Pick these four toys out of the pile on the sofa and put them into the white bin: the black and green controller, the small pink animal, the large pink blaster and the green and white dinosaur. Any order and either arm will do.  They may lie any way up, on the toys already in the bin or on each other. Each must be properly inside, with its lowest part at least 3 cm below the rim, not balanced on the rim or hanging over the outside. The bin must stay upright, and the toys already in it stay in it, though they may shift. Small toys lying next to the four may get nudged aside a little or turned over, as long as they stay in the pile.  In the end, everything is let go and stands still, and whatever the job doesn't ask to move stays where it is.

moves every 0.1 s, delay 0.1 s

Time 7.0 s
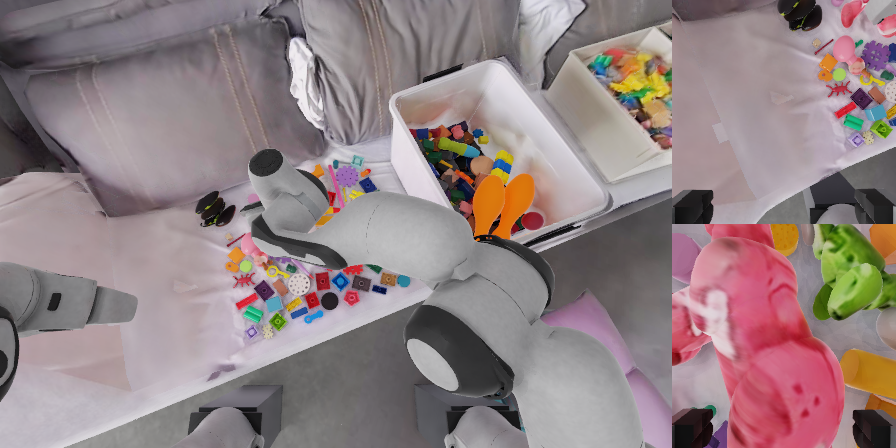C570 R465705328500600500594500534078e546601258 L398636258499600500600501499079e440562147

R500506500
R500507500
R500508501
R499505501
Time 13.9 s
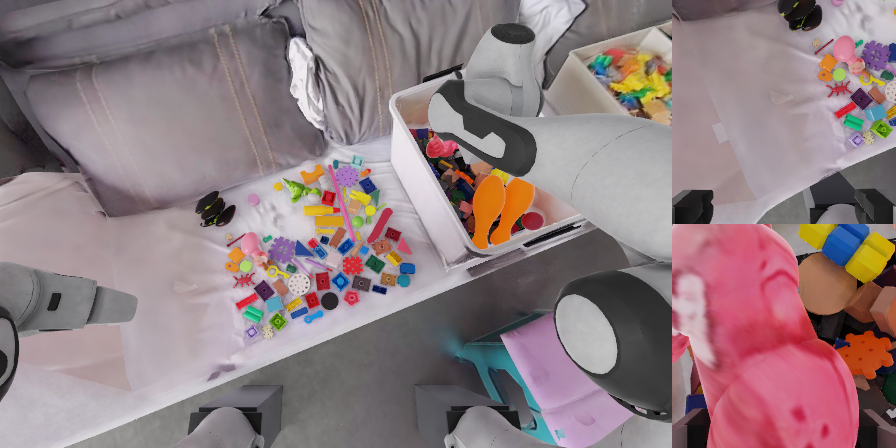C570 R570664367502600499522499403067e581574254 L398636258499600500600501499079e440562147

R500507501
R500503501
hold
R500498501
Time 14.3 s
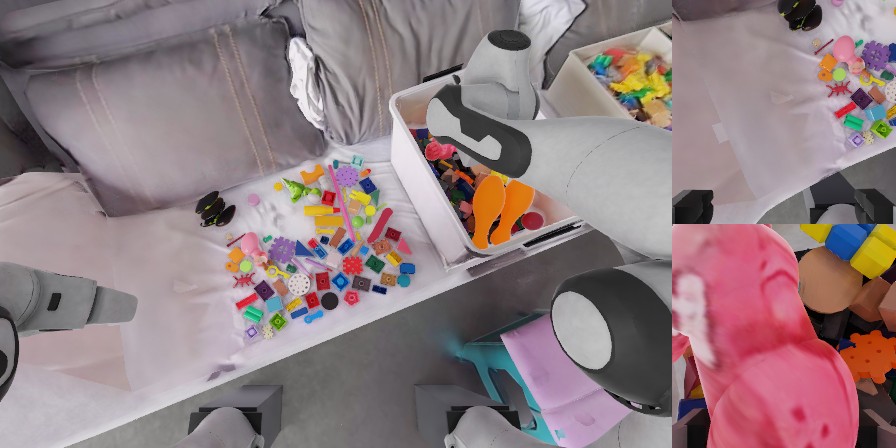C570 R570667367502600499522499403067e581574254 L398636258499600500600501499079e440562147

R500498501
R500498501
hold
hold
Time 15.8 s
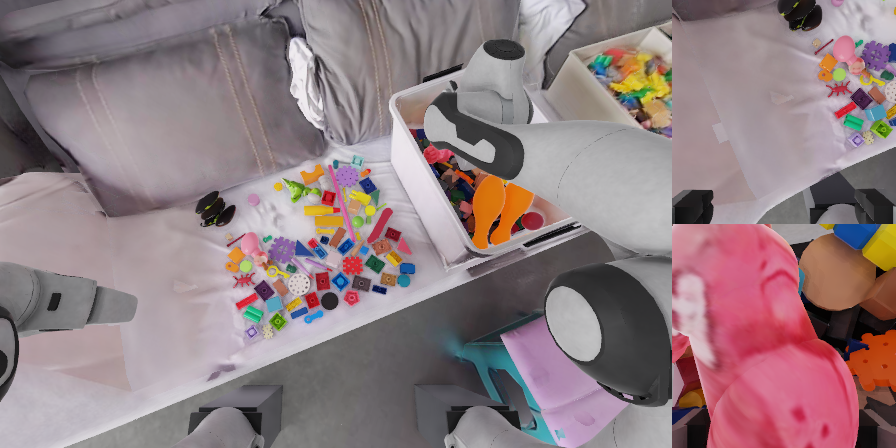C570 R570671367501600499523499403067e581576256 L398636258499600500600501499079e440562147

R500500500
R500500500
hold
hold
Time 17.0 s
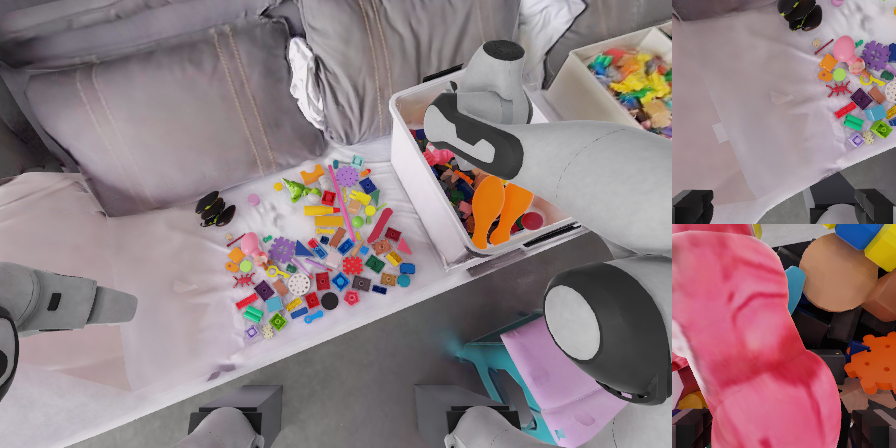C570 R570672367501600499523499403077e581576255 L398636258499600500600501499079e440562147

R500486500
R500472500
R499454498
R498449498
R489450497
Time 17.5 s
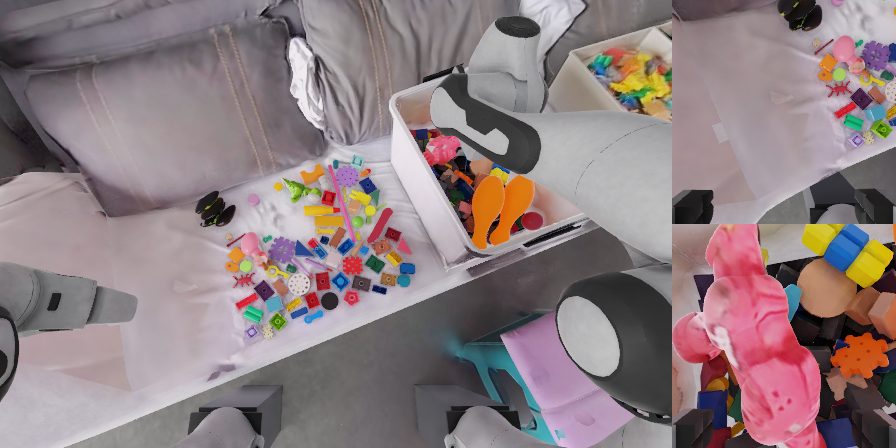C570 R570655368501600500523500403077e581572252 L398636258499600500600501499079e440562147

R482453496
R474464494500496500500
R474473494501492500500
R473484494501491500500
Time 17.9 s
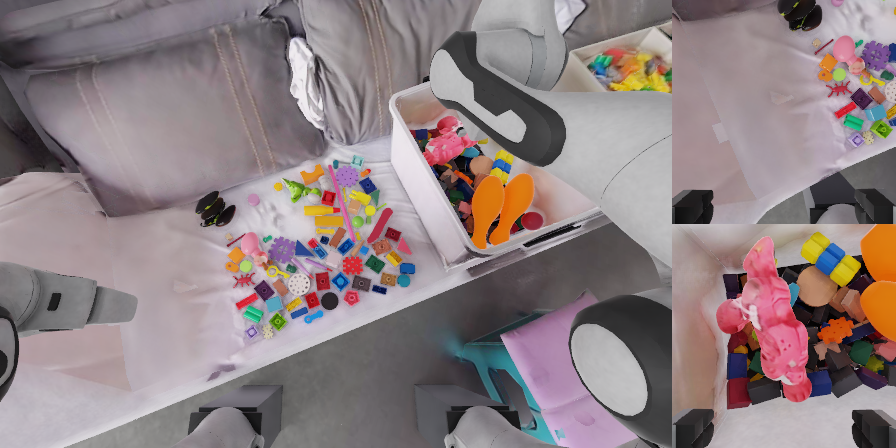C570 R561640366500600500527500404077e579568248 L398636258499600500600501499079e440562147

R472487494501492500500
R470490494501493501500
R470493494501493501500
R470495494501492501500
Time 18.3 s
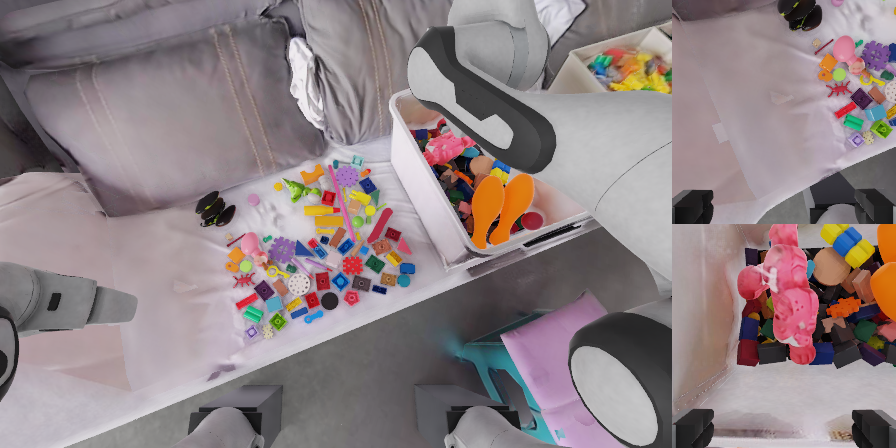C570 R549635363499600502539502408077e577567245 L398636258499600500600501499079e440562147

R469496494501492500500
R469498494501492500500
R469500494501492500500
R470504495501492501500
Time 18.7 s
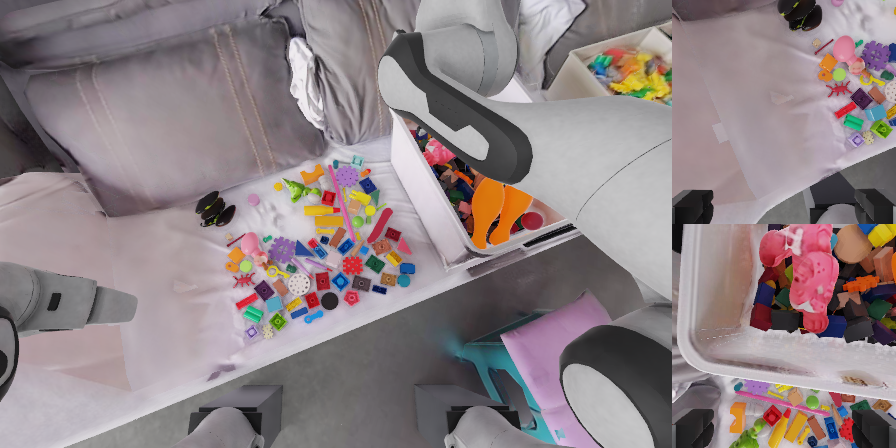C570 R535634360497600503550504413077e574567245 L398636258499600500600501499079e440562147

R470507495501492501500
R470509495501493501500
R471510495501493500500
R472512495501492500500
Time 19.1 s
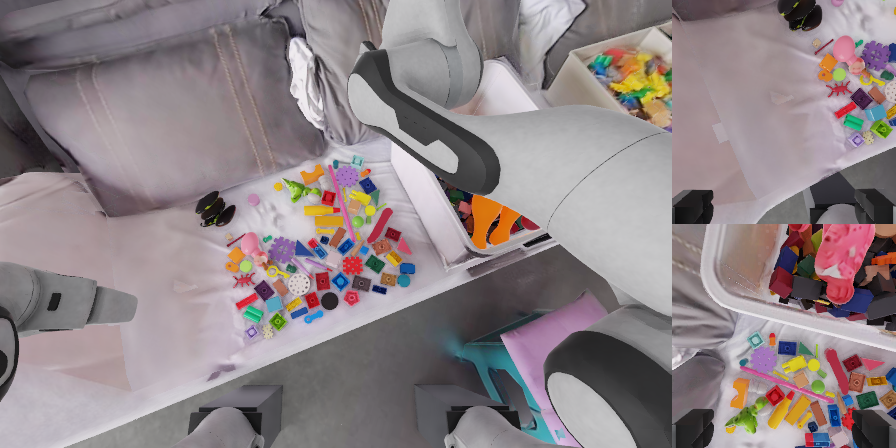C570 R521637357495600504560506420077e570568245 L398636258499600500600501499079e440562147

R472514496502492501500
R473516496502493501500
R475517495501493500500
R475518496501493500500
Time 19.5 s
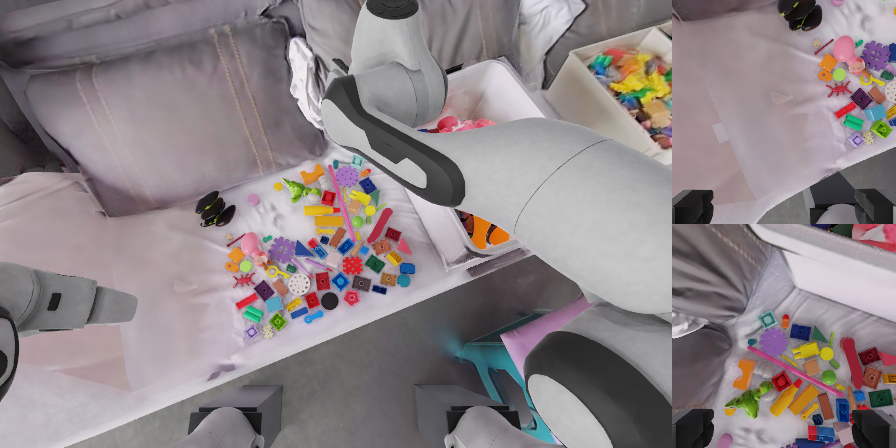C570 R508644354493600505570508429077e566571247 L398636258499600500600501499079e440562147

R474519497501494501500
R476520497501494501500
R477521496501493500500
R477521497501493500500
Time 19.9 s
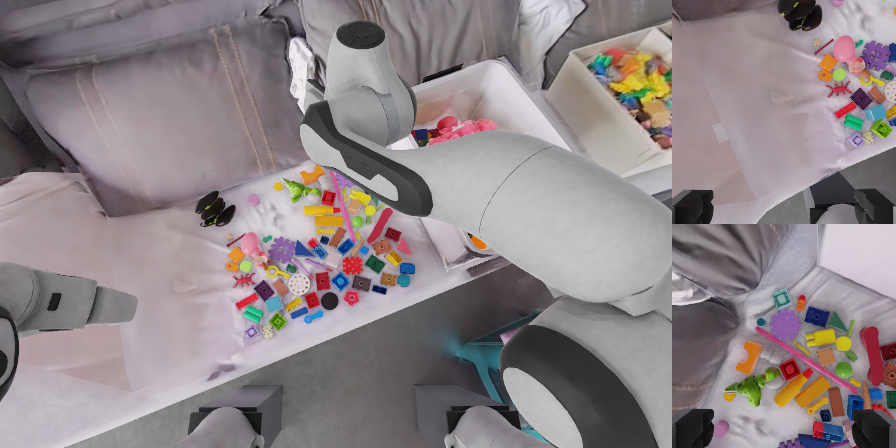C570 R499652353492600505576510435077e563574249 L398636258499600500600501499079e440562147

R477522497501493501500
R477522497502493501500
R478521497502493501500
R476521496501493501500
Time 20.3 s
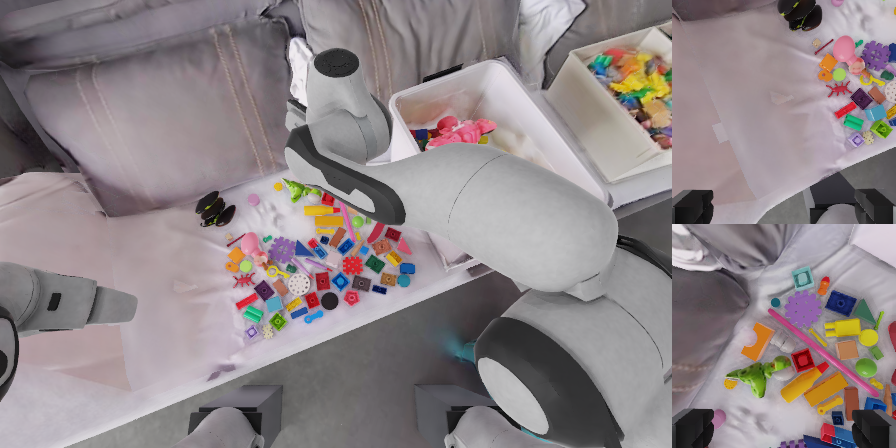C570 R489662350490599506582512444077e559579252 L398636258499600500600501499079e440562147

R477521497501493501500
R478522498501494500500
R478523497501494500500
R479524498501493501500
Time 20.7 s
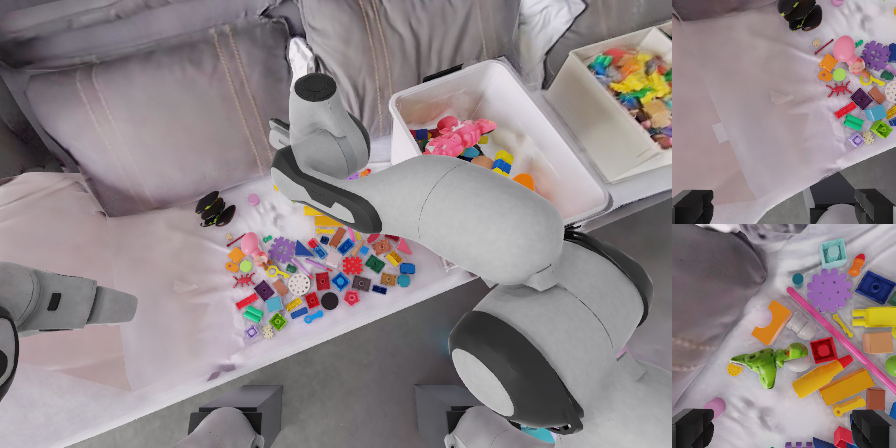C570 R478673348488599506588513454077e554586255 L398636258499600500600501499079e440562147

R481525499501493501500
R486524499501495501500
R488520499501497500500
R492516500
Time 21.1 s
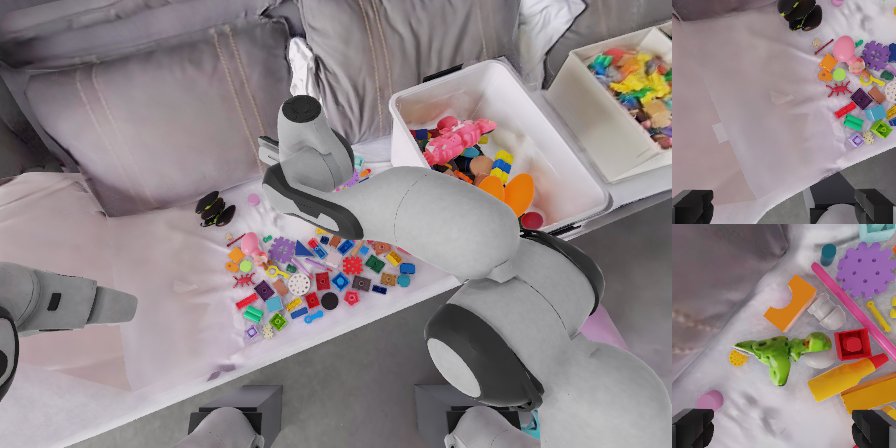C570 R472683347487599506591514461077e551592257 L398636258499600500600501499079e440562147

R496508501
R498507502
R498507501
R497510501
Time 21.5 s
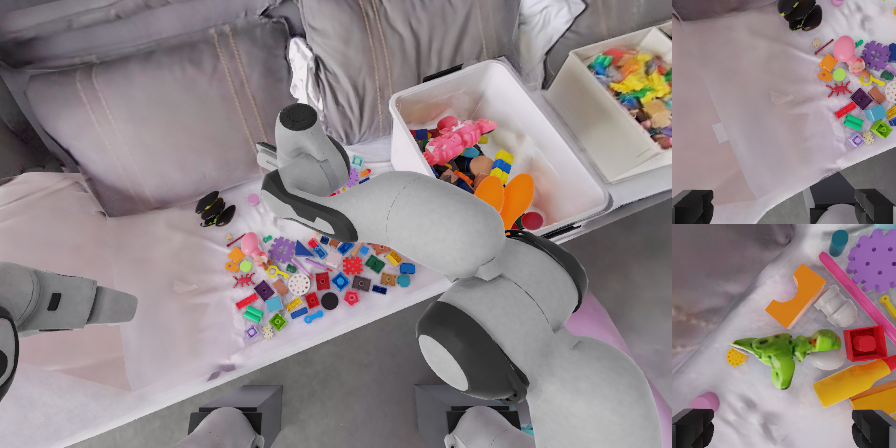C570 R470688347487599506591514462077e549596258 L398636258499600500600501499079e440562147

R497508501
R498506501
R499505501
R499506501
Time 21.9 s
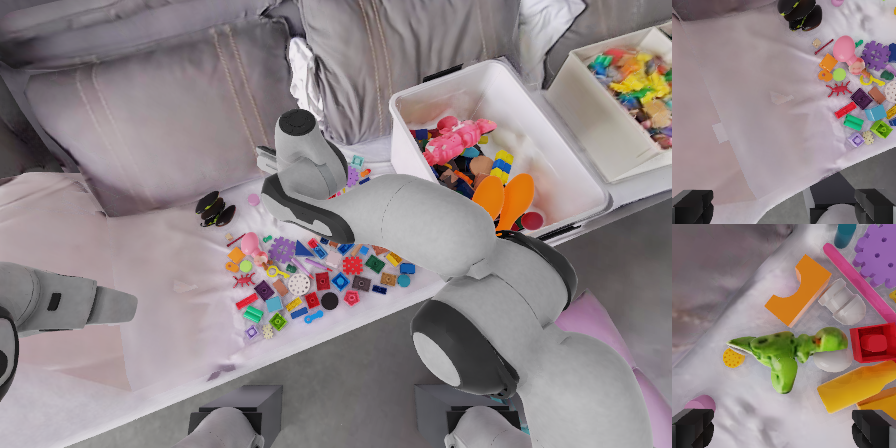C570 R470691347487599506591514462077e548598259 L398636258499600500600501499079e440562147

R498506501
R499502500
R499500500
hold
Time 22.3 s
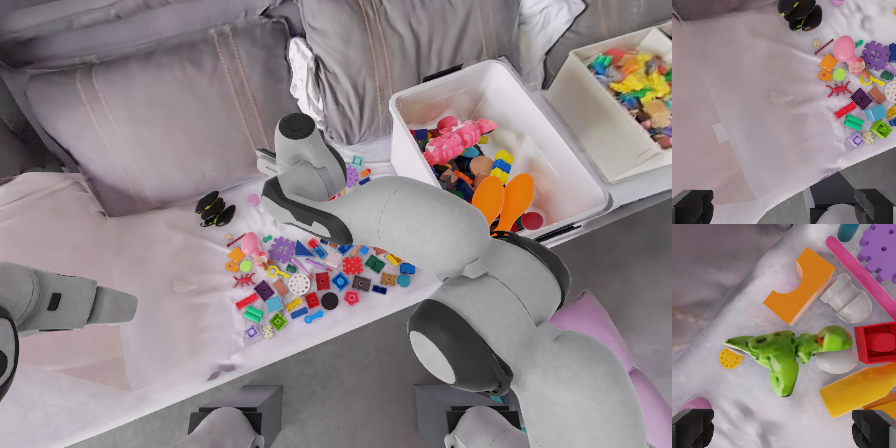C570 R469693347487599506591514462077e548600259 L398636258499600500600501499079e440562147

hold
hold
R500510502501500500466
R499522504501500500466
R499519503500500500481
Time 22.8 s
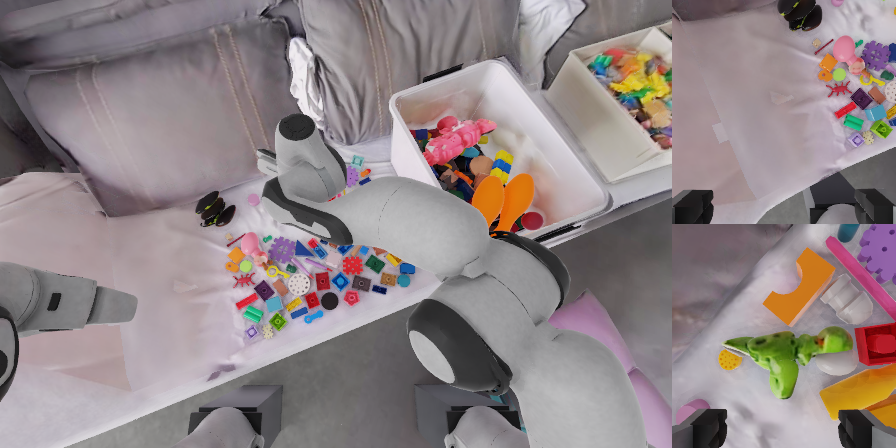C570 R469697347487599507591515462041e548601260 L398636258499600500600501499079e440562147

R497515503
R497509502500500500506
R497516501
R498512502
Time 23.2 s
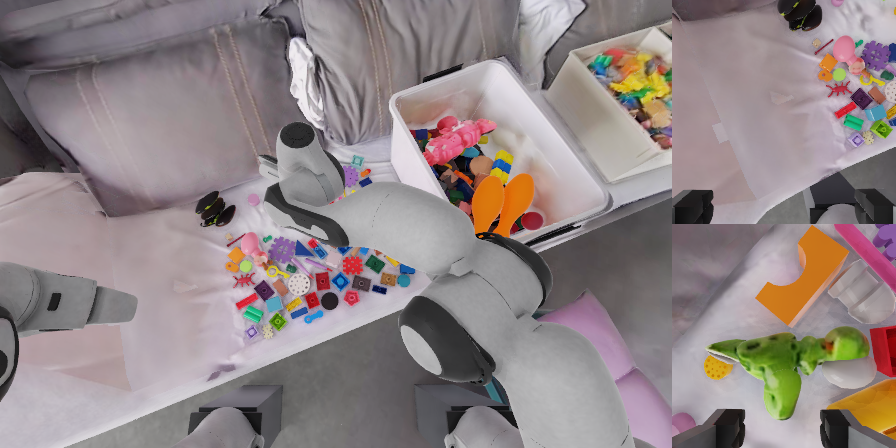C570 R468703348487599506591514461042e546606261 L398636258499600500600501499079e440562147

R498506502
R499504501
R499509500
R499509501
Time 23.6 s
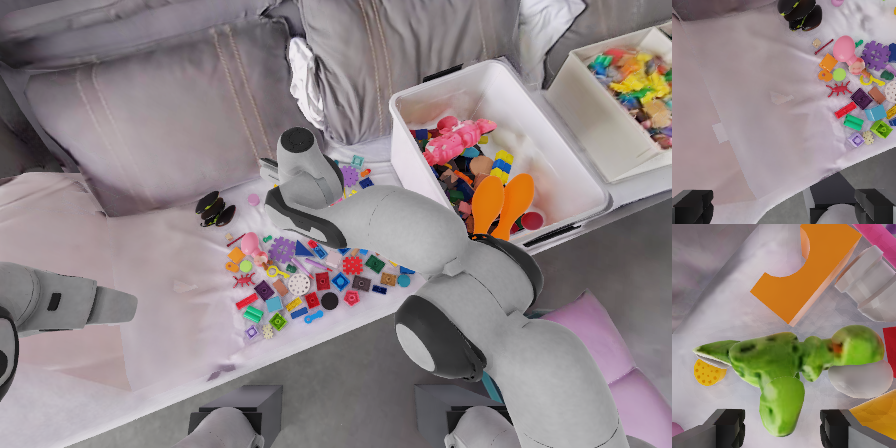C570 R468706348487599506591515461042e545609261 L398636258499600500600501499079e440562147

R498507502
R498506502
R499507501
R500504501
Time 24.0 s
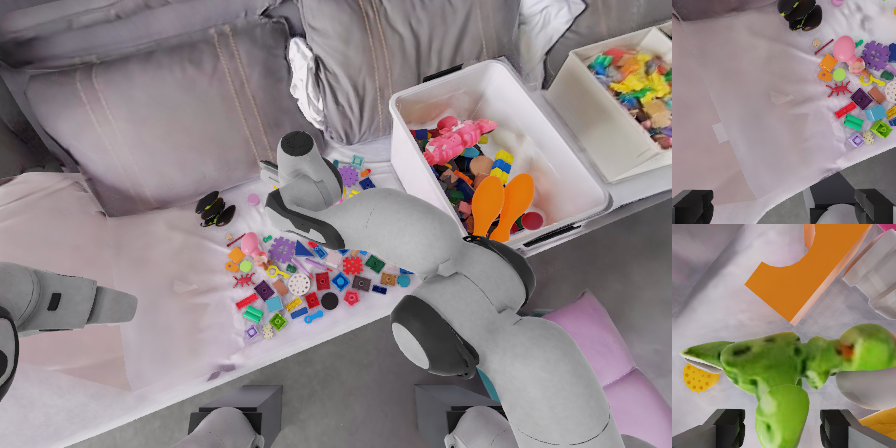C570 R467709348487599506591515461042e545612262 L398636258499600500600501499079e440562147

hold
hold
hold
hold
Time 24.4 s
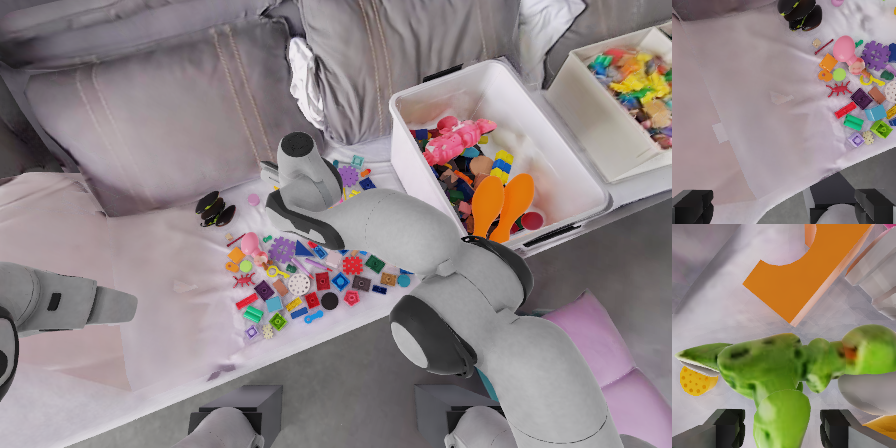C570 R467709349487599507591515461042e545612262 L398636258499600500600501499079e440562147

R500500500500500500460
R500500500500500500460
R500500500500500500474
R500500500500500500475
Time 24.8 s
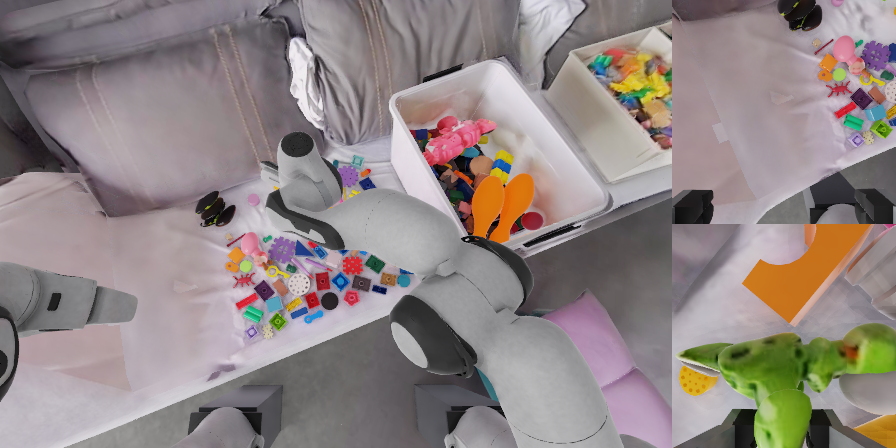C570 R467709349487599507591515461025e545612262 L398636258499600500600501499079e440562147

R500500500500500500475
R500500500500500500475
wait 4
R500486500
R501471499
R506454498
R511449497
R518450497
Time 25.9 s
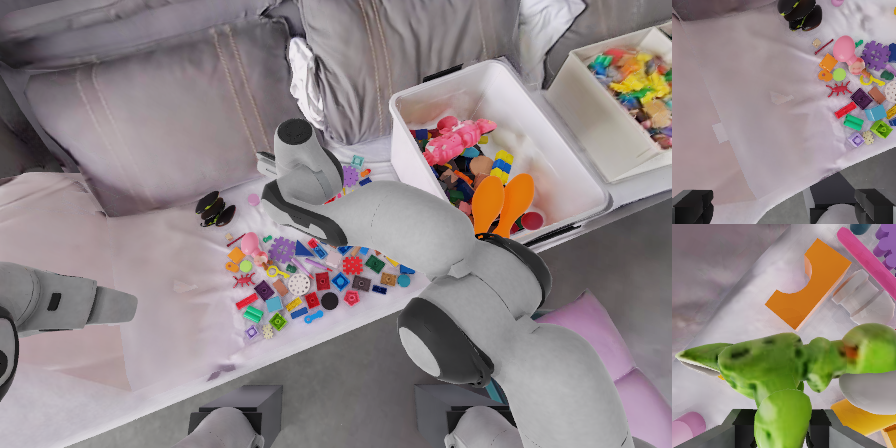C570 R468696349487599507591515461025e547603260 L398636258499600500600501499079e440562147

R522451497499499500490
R527452497499499499490
R530454498499499499490
R532456498499499499490
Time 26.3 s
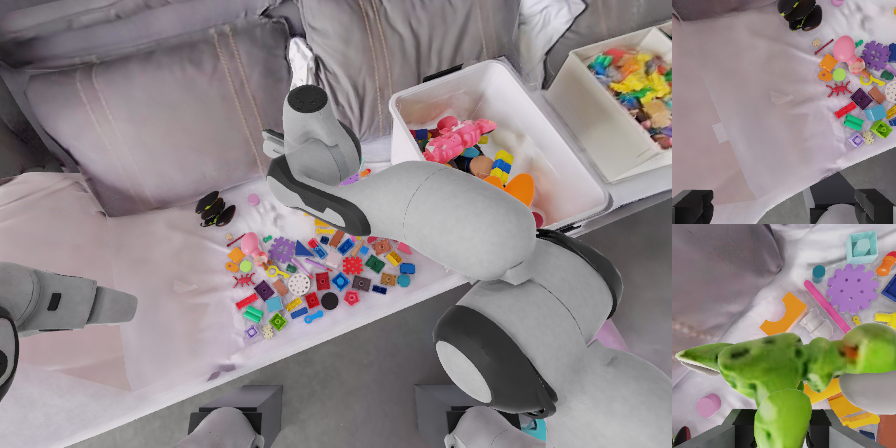C570 R480672349489599507592513462025e555586255 L398636258499600500600501499079e440562147

R532456498499499499490
R531455498
R530455498498499499490
R533457498
